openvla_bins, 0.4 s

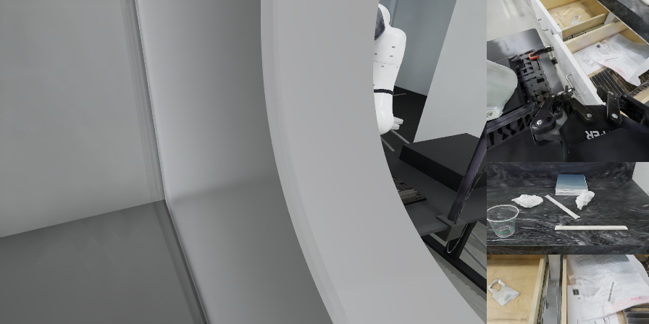R 222 32 1351, -9 98 -16, -99 -7 8, 70. Camera 685, 0 -87 -49

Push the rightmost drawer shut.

132 136 150 128 128 128 205
